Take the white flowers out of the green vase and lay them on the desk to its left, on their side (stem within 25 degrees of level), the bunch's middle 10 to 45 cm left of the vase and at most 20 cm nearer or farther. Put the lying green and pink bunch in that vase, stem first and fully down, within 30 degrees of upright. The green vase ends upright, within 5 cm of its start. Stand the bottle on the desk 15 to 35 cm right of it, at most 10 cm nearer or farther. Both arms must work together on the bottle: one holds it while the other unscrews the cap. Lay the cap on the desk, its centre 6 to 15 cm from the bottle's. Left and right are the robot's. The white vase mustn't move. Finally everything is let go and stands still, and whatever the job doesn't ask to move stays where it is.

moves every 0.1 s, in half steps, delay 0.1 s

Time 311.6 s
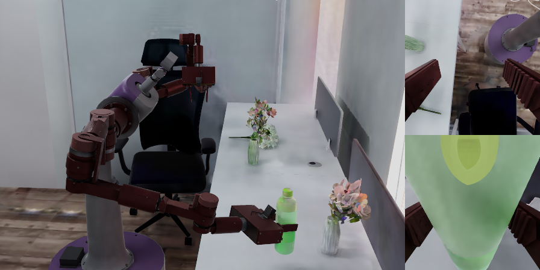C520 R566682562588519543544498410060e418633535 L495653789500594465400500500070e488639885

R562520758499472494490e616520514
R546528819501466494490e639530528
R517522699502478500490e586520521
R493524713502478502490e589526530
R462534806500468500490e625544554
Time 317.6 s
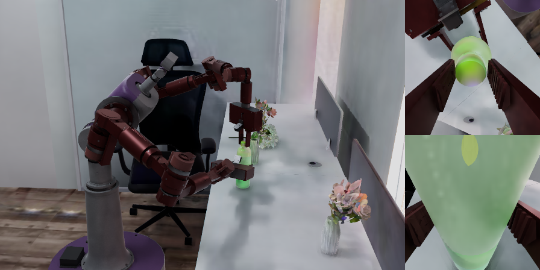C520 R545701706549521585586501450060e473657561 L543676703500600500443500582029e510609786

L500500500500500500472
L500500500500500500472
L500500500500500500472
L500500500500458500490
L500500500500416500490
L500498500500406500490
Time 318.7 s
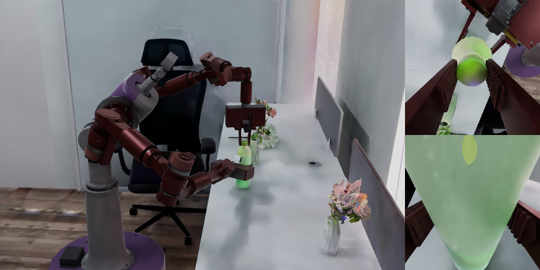C520 R545701706549521585586501450060e473656561 L543675703499600500402499481029e507604786

L500496498500462500490
L500496498500462498490
L500496500500462498490
L502496502500462500490
L502496500500462500490
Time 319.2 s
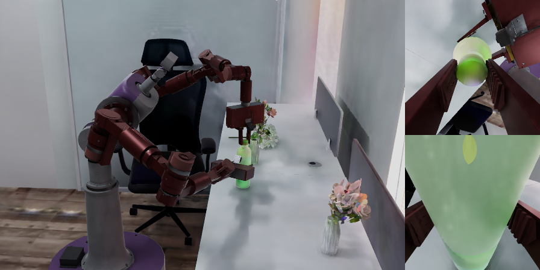C520 R545701706549521585586501450060e473656561 L543674703500600500416500446029e506601785

L500496500500462500490
L500496500500462500490
L500498500500462500490
L500498500500478500490
hold
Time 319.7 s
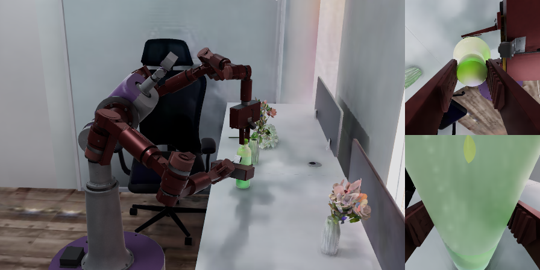C520 R545701706549521585586501450060e473656561 L543673703499600499437499423029e505599785

hold
hold
L500490500e498496496
L500468500e492490495
L500464500e491488493
L500480500e496494496
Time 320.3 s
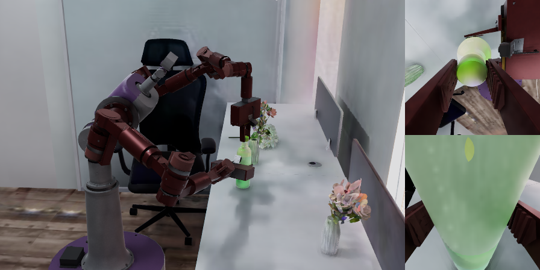C520 R545701706549521585586501450060e473656561 L544669704500600500437500422029e504597784

L500496500
hold
hold
hold
R500500500500500500533
R500500500500500500533
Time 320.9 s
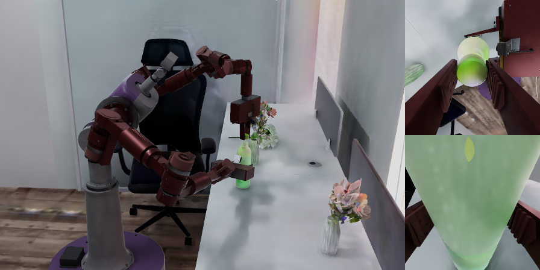C520 R545701706549521585586501450070e473656561 L543668703500600500437500422029e504597784

R500500500500500500522
hold
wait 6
R484504473498498500500e482486479
R451508416e439460439
R432500375e403444414
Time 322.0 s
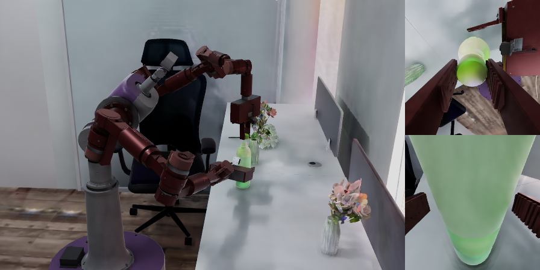C520 R540702699548522585587500451092e469654557 L543668704500600500437500422029e504597784

R445496394502504500500e414450433
R480494449e460476471
R497500488
hold
hold
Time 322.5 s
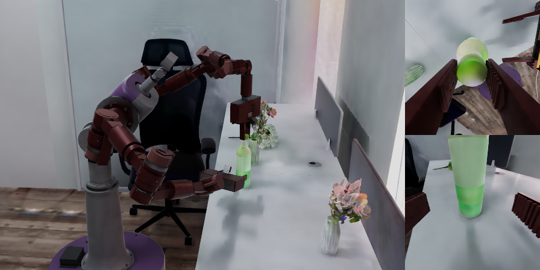C520 R533702684550521584586501449092e456647547 L543668703500600500437500423029e504596784

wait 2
L496498502500504500490e496492502
L489496513500512498490e489472517
L478496528502520496490e481446534
L470496547502524496490e470426549
L459500562502524498490e461418558
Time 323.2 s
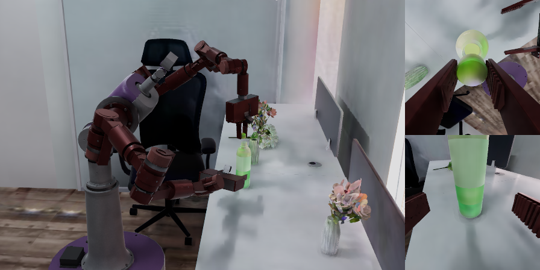C520 R533702684550521584586501449092e456647547 L538668708502600500426502433029e500587790

L456504574500520500490e455418560
L456508574500514502490e453428556
L463508563500510502490e460446546
L475506540498506502490e472466528
L491502515e489486511
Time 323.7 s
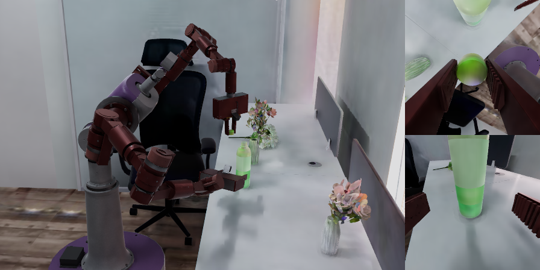C520 R533702684550521584586501449092e456647547 L528670724500600500418500443029e491572801

hold
hold
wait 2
L508532501502498500490e514514495
L524612504504496498490e545548486
L527700506e574588476
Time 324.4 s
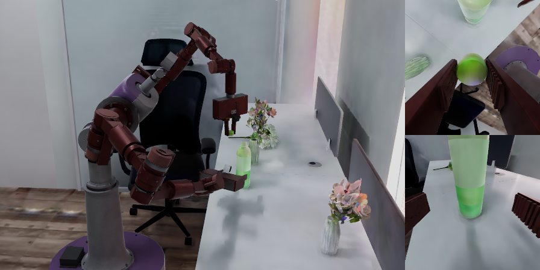C520 R533702684550521584586501449092e456647547 L531679724502600501419502441029e494576801

L502742504e582614471
L472722498498504504490e570612474
L464648497496504504490e543578482
L478562500e517534492
L496512500
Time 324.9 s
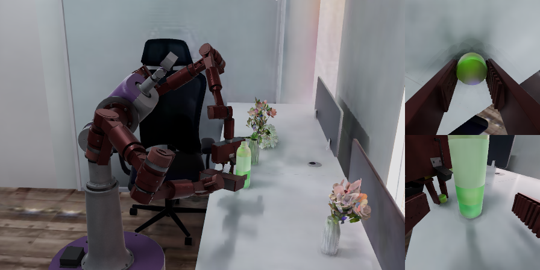C520 R533702684550521584586501449092e456647547 L528724725500600500418500442029e507595796

hold
hold
hold
L500500500500500500524
L500500500500500500524
L500500500500500500515
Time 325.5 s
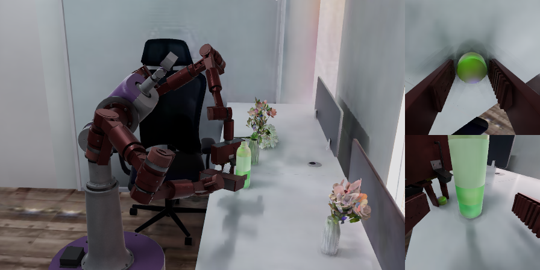C520 R533702684550521584586501449092e456647547 L528724725500600500418500442052e507594797

hold
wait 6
L492446505e487472517
L471344515e458418554
L463324517e449406561
L483406508e471452531
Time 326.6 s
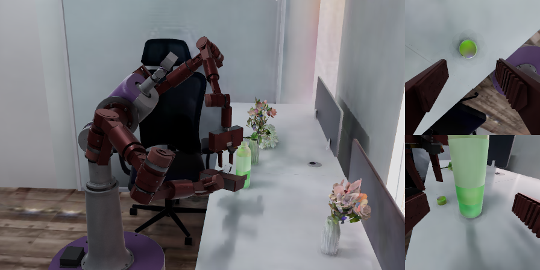C520 R533702684550521584586501449092e456647547 L524699726501600499418500442052e503587802

L494480503
hold
hold
hold
hold
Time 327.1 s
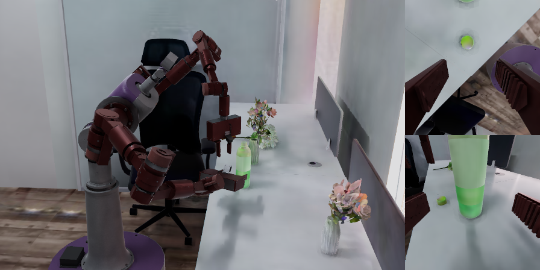C520 R533702684550521584586501449092e456647547 L523697727501600499418500442052e500581806

hold
hold
hold
hold
hold
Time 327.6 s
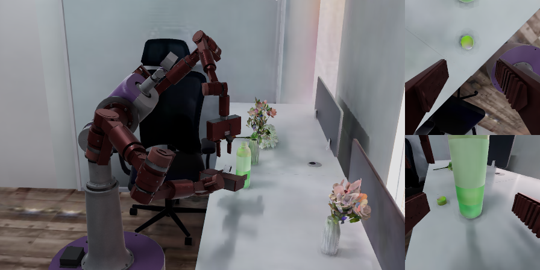C520 R533702684550521584586501449092e456647547 L523697727501600499418500442052e500581806

hold
hold
hold
hold
hold
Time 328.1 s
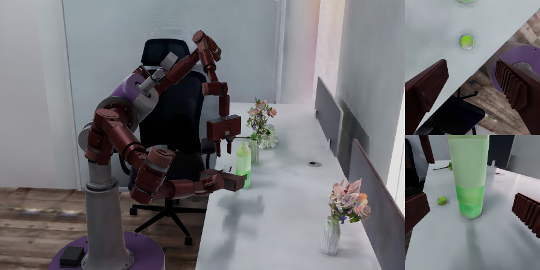C520 R533702684550521584586501449092e456647547 L523697727501600499418500442052e500581806

done
